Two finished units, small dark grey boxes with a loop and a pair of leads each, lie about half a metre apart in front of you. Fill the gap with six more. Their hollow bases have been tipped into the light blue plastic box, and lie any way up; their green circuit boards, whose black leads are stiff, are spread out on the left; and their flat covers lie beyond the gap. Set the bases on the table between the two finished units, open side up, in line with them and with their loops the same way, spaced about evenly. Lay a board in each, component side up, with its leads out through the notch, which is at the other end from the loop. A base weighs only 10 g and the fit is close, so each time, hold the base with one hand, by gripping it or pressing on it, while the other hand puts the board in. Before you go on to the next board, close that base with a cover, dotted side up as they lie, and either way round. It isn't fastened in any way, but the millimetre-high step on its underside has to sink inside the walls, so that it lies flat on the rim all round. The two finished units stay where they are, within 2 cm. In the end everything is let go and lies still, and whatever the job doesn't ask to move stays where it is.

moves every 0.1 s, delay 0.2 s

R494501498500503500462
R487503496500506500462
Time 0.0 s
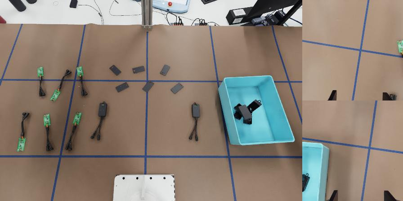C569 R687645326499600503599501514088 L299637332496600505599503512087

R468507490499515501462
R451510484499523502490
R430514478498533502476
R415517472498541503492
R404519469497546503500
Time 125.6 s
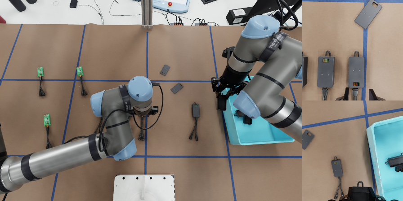C569 R580657314503596474598492482036 L496689303501600500600499498042

hold
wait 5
R494502500 L501494500500500500485
R487503501500499501490 L501488500500500500485
R468508501500498501490 L490478507501499501485
R450513502500497502490 L479469514502498501490
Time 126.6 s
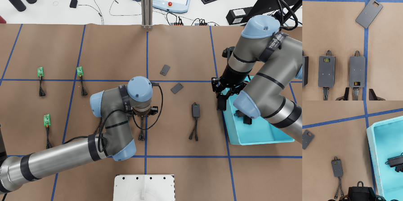C569 R580657314503596474598492482036 L496689303500600500600500498042

R428519503500495503490 L458471527503495501500
R412523504500494503490 L438476538504493501500
R402529504500493504490 L424482547504492501500
R396534504500493504490 L415486552505491501500
R395540504501493504490 L411489555505491501500
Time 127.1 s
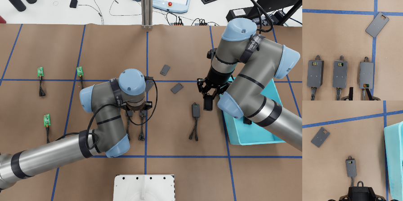C569 R564661315502597474599494486036 L488682308499600502600500501027

R395545504501493504490 L409491557505491501500
R398548504501493504490 L408495557505491501500
R400551503501493504490 L407498557505491500500
R413551502500493503490 L407502557505490500500
R425551502500494503490 L407504557506490500500
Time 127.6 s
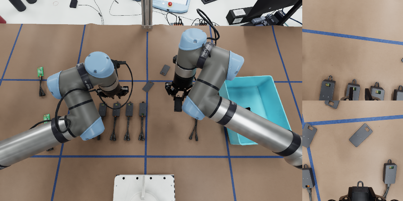C569 R533673318500597475600498493036 L461679325498600507599501511027

R447549501500496502490 L407508557506490500500
R465548500 L407511557506490501500
R480541499 L413512554505491501500
R490534499 L418513550505492501500
R495525499 L430512543504493500500
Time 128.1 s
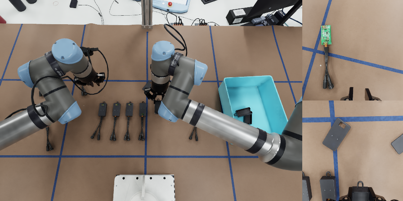C569 R513688319499597475600501498036 L434680342497599512598501521027

R497519499 L440510537503494500500
R498512499 L454508528502495500500
R498507499 L466506521502496500500
R499504499 L478504514
R499502499 L486502508
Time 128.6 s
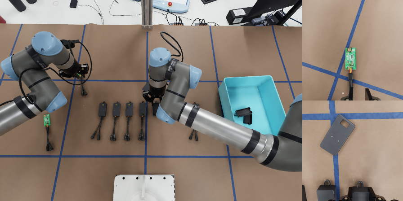C569 R512695319499597475600501499036 L415684354495599516596500528027

R499501499 L492501505
L495500503
L497500502
L498500502
L498500501
